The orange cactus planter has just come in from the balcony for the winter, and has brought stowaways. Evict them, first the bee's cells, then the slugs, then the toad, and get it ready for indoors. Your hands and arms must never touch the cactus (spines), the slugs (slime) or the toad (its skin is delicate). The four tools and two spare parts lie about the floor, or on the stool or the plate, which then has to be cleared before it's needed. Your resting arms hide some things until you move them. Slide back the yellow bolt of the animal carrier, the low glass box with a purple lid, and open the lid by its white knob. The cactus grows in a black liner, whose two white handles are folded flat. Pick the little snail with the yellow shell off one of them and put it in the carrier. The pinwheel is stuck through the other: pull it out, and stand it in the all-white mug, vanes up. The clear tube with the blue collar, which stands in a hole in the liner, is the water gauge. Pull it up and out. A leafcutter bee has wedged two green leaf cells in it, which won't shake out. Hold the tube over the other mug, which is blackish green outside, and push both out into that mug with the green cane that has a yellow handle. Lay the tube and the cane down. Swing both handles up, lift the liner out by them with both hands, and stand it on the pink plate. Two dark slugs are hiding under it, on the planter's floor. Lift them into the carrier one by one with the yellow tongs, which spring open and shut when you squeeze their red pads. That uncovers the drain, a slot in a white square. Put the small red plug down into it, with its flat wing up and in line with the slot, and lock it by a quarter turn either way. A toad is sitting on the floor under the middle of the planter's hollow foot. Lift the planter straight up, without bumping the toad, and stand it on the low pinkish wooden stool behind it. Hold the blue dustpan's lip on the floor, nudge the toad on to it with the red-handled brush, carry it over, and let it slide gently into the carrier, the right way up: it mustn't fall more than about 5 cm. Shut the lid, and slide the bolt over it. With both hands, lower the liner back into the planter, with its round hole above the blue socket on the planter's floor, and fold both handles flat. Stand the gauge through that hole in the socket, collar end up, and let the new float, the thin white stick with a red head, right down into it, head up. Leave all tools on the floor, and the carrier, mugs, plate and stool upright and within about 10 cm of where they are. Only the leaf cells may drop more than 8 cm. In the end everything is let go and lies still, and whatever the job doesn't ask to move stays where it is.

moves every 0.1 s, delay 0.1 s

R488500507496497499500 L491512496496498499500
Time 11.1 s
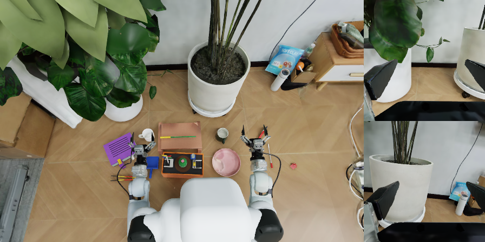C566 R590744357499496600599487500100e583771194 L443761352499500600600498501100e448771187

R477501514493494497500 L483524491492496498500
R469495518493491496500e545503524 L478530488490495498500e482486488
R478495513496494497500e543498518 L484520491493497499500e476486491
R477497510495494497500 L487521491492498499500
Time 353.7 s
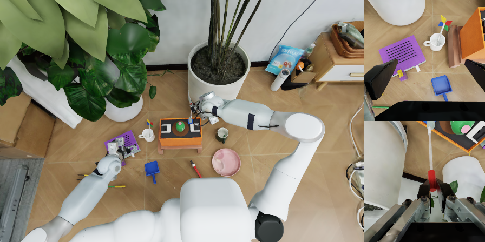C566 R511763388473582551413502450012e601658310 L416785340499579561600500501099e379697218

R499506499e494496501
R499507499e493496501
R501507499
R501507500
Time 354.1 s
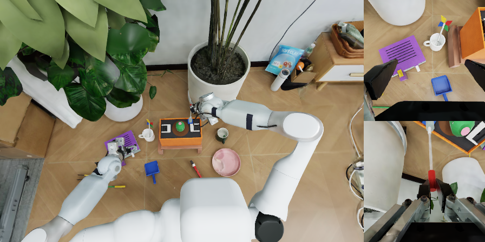C566 R511765388472582550413502450012e600658311 L416785340499579561600500501099e379697218

R500507499
R500505499
R500502499
hold
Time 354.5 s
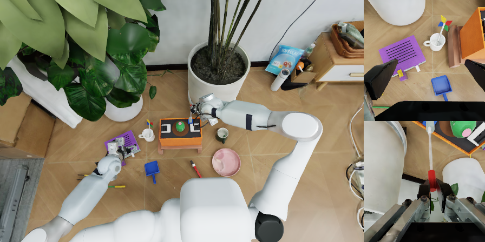C566 R511766388472582550413502450012e599659311 L416785340499579561600500501099e379697218

hold
R500513499
R500525499
R501534497
R501534498
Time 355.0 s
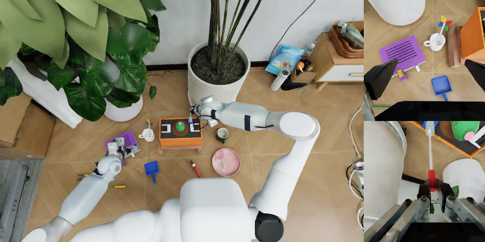C566 R511774388472582551414502450012e599662313 L416785340499579561600500501099e379697218

R501533499
R501533499
R501532499
R501532499
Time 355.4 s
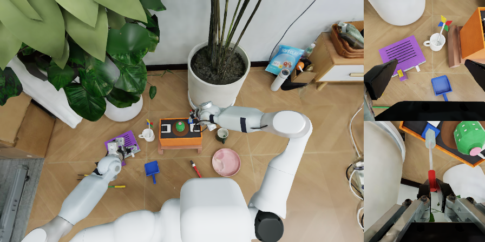C566 R511786387472582551414502450012e597669317 L416785340499579561600500501099e379697218

R501532500
R501531500
R501523499
R501514499
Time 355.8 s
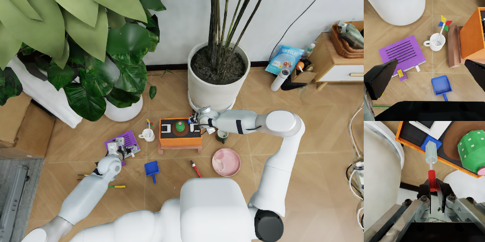C566 R511797387472582550414502450012e595674320 L416785340499579561600500501099e379697218

R500509500
R500509501
R500507500
R501503500
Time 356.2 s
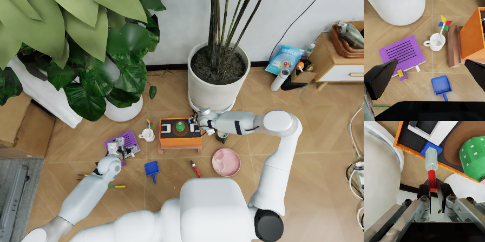C566 R511800387472582550414502450012e594676321 L416785340499579561600500501099e379697218

R500501501500501500526
R500500501500501500526
R500500500500500500522
R500500500500500500508
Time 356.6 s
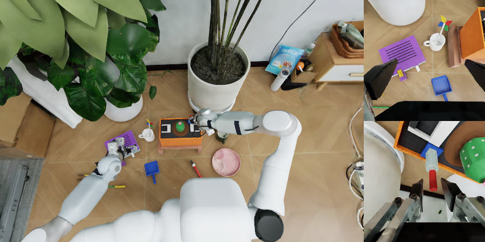C566 R511800387473582550413502450035e594677321 L416785340499579561600500501099e379697218

hold
hold
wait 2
R504481493
R508462486
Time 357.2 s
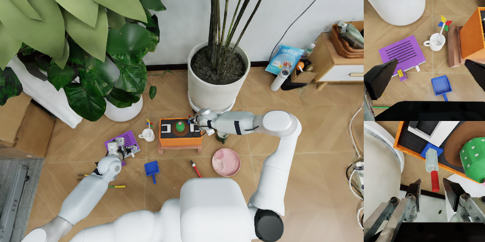C566 R512799386473582550413502451036e595674319 L416785340499579561600500501099e379697218

R508449485
R506448486
R506449487
R505448489
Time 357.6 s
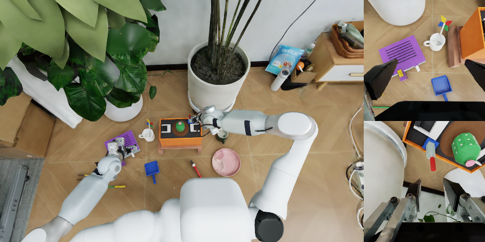C566 R515779381473582550413502451036e602664313 L416785340499579561600500501099e379697218

R502468494
R500487498
R501500498
hold
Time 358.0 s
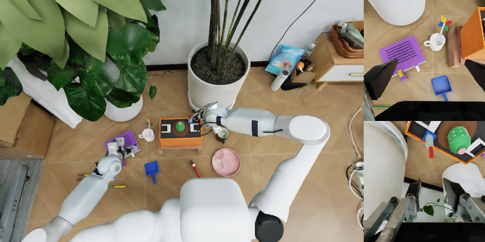C566 R516771379473582550413502450036e605659309 L416785340499579561600500501099e379697218

hold
hold
hold
hold
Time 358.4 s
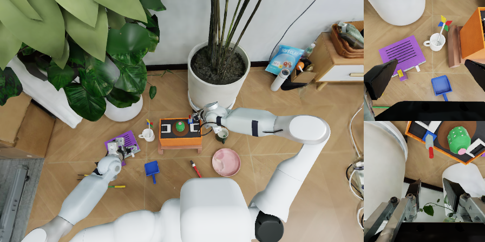C566 R516771379473582550413502450036e605659309 L416785340499579561600500501099e379697218

hold
hold
hold
hold
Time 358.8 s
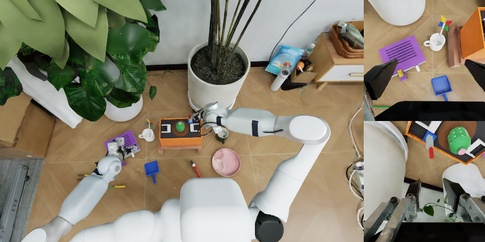C566 R516771379473582550413502450036e605659309 L416785340499579561600500501099e379697218

hold
hold
hold
hold
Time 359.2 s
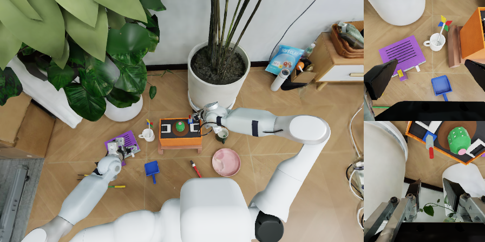C566 R516771379473582550413502450036e605659309 L416785340499579561600500501099e379697218

done
